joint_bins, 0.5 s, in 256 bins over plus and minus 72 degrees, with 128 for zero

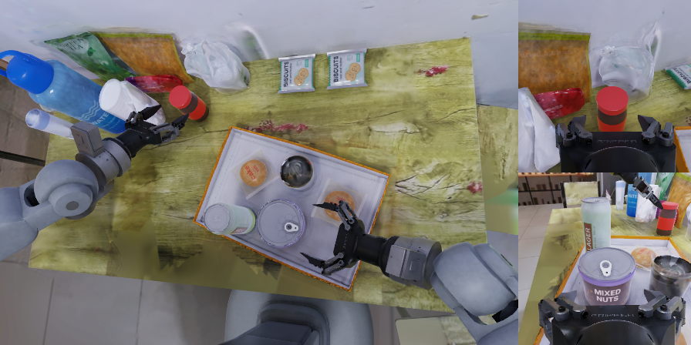R joints -72 27 -5 103 27 7 -40, 308 -118 67, 21 85 -48, 97 -23 1, 99. L joints 9 -26 63 -105 -86 11 -28, 573 201 109, 73 -24 -64, -32 -95 -1, 81. Camera 310 -203 719, 17 28 -94, 5 -96 -28

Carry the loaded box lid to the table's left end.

90 100 136 160 128 123 169 89 134 112 119 120 114 143 101 113
